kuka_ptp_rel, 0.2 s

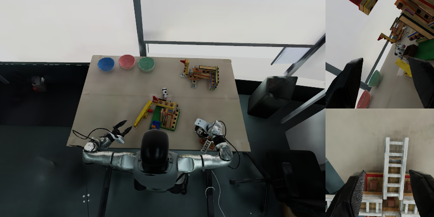R joints -29 -89 28 -8 30 38 64, 240 -268 73, 13 27 -95, 88 -48 -1, 52. L joints -23 96 -63 8 18 -63 60, 233 185 161, 65 -74 16, -30 -44 -84, 53. Camera -180 -18 1139, 48 0 -88, 4 -100 2

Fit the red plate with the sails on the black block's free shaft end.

R: PTP_REL {A1 -0.34, A2 1.25, A3 0.95, A4 1.01, A5 -1.28, A6 0.12, A7 0.07}
R: GRIP(53.7)
L: GRIP(53.5)
